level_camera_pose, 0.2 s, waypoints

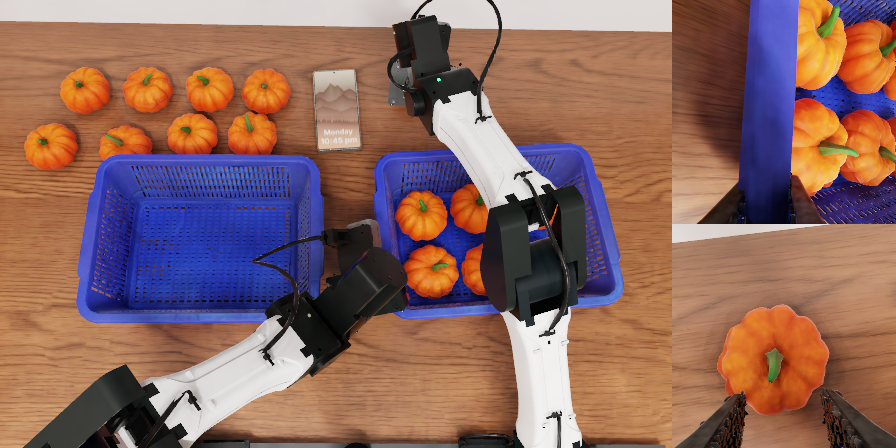R 150 813 556, 11 76 64, 99 -3 -13, 36. L 85 804 223, 46 72 53, 82 -57 6, 17. Camera 896, 1 94 35, 100 -1 0
R538703389511576564599497487036 L521701306546572553582443506017

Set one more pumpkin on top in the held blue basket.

R538702391512574567599498485036 L521701305545573552583444506000
